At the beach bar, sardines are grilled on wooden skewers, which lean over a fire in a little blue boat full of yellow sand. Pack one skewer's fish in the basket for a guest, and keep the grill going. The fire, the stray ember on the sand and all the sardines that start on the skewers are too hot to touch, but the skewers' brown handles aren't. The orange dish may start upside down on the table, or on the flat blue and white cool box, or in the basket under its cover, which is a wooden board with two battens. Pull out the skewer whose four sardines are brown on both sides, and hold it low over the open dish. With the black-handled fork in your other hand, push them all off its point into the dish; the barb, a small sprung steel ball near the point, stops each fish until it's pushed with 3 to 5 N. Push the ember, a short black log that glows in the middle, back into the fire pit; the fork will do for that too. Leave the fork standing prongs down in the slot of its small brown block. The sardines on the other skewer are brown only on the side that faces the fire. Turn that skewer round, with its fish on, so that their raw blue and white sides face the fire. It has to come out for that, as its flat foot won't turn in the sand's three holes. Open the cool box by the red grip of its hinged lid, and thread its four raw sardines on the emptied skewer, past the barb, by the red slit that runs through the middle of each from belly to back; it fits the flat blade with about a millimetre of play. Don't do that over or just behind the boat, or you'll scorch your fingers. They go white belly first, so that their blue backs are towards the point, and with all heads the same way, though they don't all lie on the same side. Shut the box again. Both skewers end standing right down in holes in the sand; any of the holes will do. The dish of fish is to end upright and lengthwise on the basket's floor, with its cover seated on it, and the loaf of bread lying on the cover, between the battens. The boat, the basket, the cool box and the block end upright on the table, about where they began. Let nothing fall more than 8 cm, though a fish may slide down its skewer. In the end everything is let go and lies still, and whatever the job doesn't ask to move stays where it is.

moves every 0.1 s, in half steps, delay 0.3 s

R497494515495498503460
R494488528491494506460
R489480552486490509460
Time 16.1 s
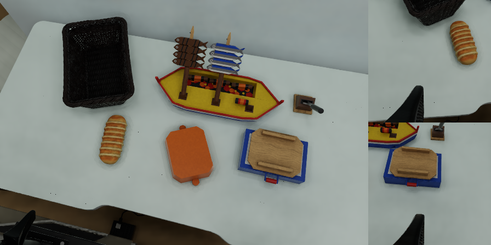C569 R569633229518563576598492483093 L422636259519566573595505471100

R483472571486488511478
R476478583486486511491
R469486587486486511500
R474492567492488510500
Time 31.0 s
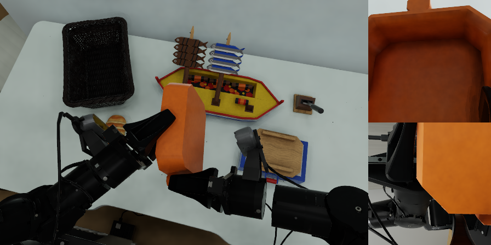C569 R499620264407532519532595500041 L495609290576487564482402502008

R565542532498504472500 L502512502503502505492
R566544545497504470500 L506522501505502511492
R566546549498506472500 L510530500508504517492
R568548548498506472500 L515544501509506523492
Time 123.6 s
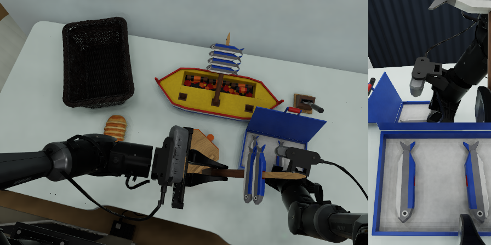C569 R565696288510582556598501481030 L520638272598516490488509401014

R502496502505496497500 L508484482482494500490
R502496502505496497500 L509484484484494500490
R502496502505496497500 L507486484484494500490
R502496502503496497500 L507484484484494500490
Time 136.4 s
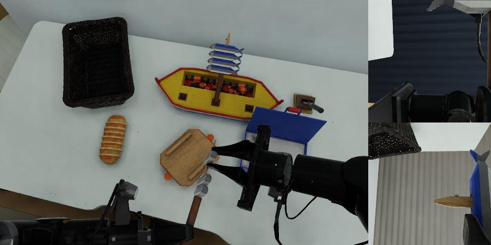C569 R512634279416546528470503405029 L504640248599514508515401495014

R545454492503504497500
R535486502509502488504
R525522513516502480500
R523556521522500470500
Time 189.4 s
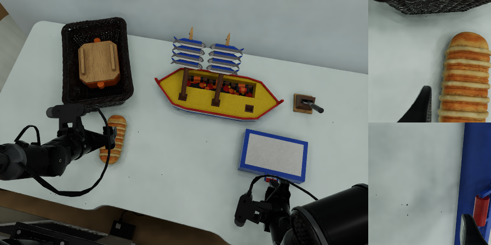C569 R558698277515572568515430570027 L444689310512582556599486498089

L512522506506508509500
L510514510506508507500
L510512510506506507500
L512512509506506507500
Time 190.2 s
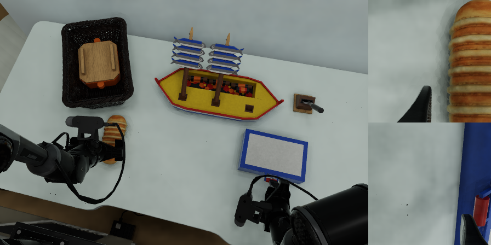C569 R558698277515572568515430570027 L446699307507584553600496492089

L510506510505506505500
L509500512507504503500
L509496512506504501500
L509494510506504501500
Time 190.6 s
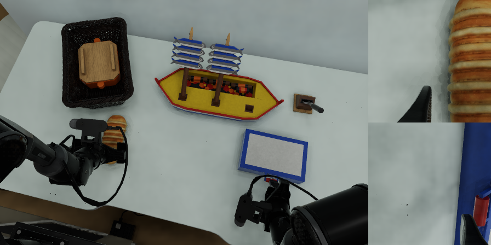C569 R558698277515572568515430570027 L446702307506585553599499490089

L509494510506502501500
L509494510506502501500
L506496509506502501500
L503498505
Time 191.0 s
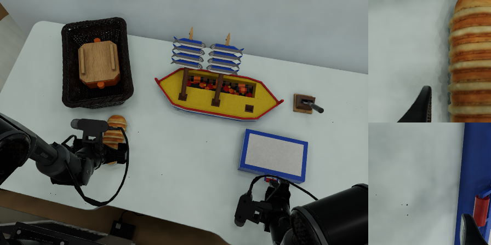C569 R558698277515572568515430570027 L446702307506584554599499489089

hold
hold
hold
hold
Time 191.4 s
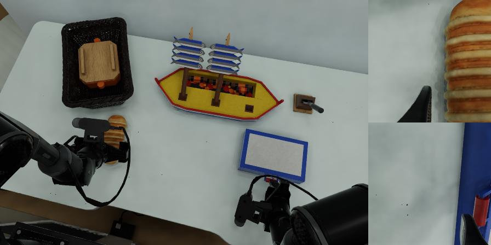C569 R558698277515572568515430570027 L447701308507583556599500488089

L499514513
L499530525
L500540535500498500500
L499542539
L498526527
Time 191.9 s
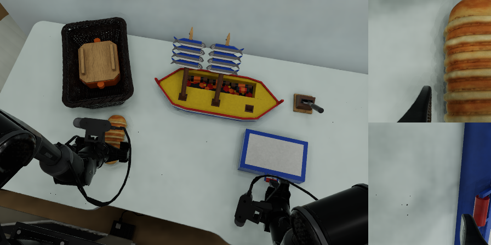C569 R558698277515572568515430570027 L448704309506583556599501488089

L499512513
L498502502500498498460
L500500500500498498460
L500500500500498498471
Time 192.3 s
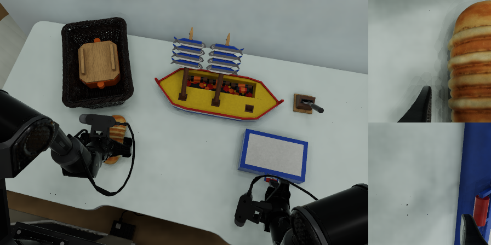C569 R558698277515572568515430570027 L448709314506583556599501488089

L498500500500498498489
L498500502500498498491
L498500500500498498491
L498474500500498498491
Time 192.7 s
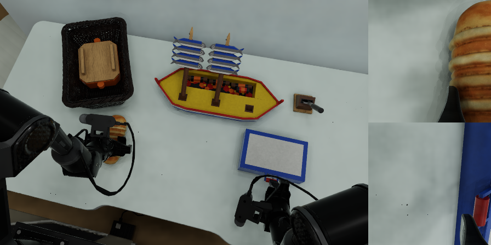C569 R558698277515572568515430570028 L448709314506583556599501489055

L500448500
L505424497499502494490
L506414490496502491490
L508408480492502481490
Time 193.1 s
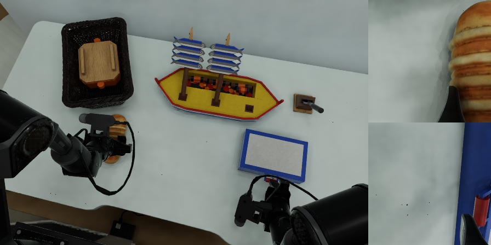C569 R558698277515572568515430570028 L449705315507582557599499489055

L511402475490502474490
L504406491486502476490
L500410508485502481490
L494434538488498492490
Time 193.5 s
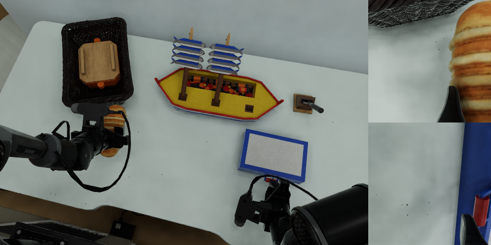C569 R558698277515572568515430570028 L451689314515581556599489489055

L489452562492496500490
L488466573495494503490
L482480576495492507490
L478492577494490512490
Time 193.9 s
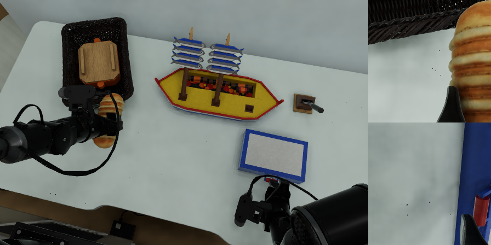C569 R558698277515572568515430570028 L451676322522583552598480491055

L476498577494490512490
L473502578496490511490
L471504578498490511490
L471506578499488513490
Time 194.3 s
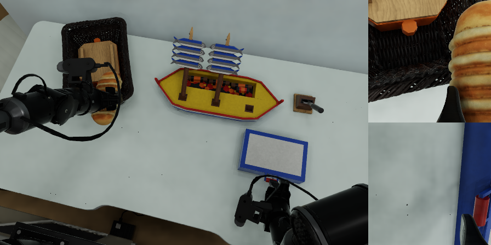C569 R558698277515572568515430570028 L449674334516584552599484495055

L469508579499488513490
L464510578499486513490
L462512576499486513490
L460514575501486514490
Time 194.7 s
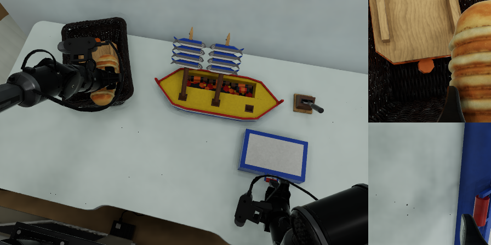C569 R558698277515572568515430570028 L446676348509585553599489501055

L458512567501486514490
L462510558501488512490
L466508547500490510490
L476504528499492506490
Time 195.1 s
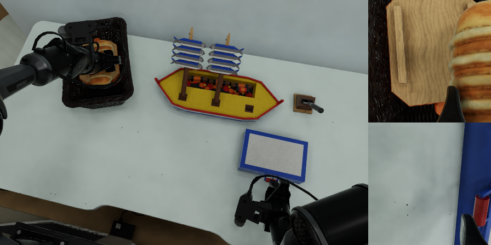C569 R558698277515572568515430570028 L441679362500584554600495508055

L476502522499492506490
L478502519499494506490
L478502521501494506490
L479500517501494506490
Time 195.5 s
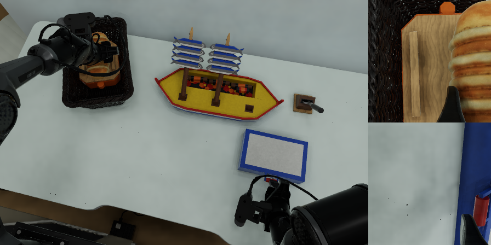C569 R558698277515572568515430570028 L437681368495584554599498512055

L479500515501494506490
L481500515499494504490
L481498515499494504490
L481498515499496504490
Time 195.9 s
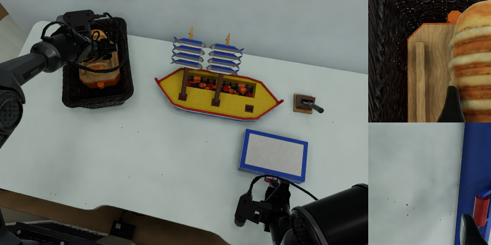C569 R558698277515572568515430570028 L435682372492583555599500515055

L485498507
L488496503
L489496498
L491494498
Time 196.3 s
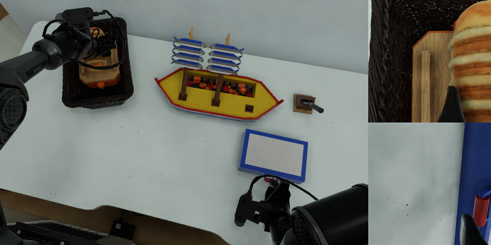C569 R558698277515572568515430570028 L434683374490583555599501516055

L492494500
L492494500
L492494500
L494496499
L498496500
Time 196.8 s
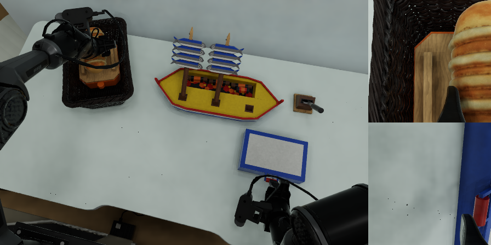C569 R558698277515572568515430570028 L433683374489583554599502517055

hold
hold
hold
L502516502
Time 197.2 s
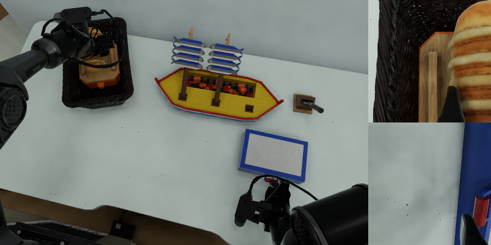C569 R558698277515572568515430570028 L433683374489583554599502517055

L502536502
L505552503
L507564505
L507548503
L507528503
L504512501502504500530
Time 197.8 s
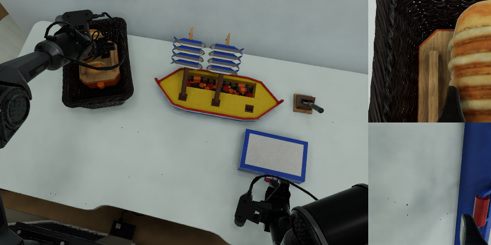C569 R558698277515572568515430570028 L432688374488583554598503518055

L502506500500502500529
L509484484500502500519
L511462467
L512444454
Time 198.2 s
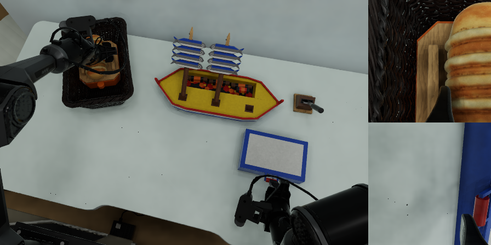C569 R558698277515572568515430570028 L432691374488583554598503517081

L518436451
L545458455498506502460
L569482460497508503460
L559502470497506503471
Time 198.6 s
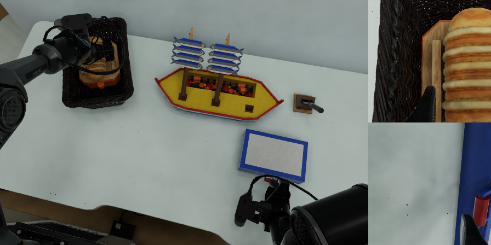C569 R558698277515572568515430570028 L433682369488583555598503517083

L561506470497508505490
L567504470497508507500
L578502466498510509500
L560502474499508506500
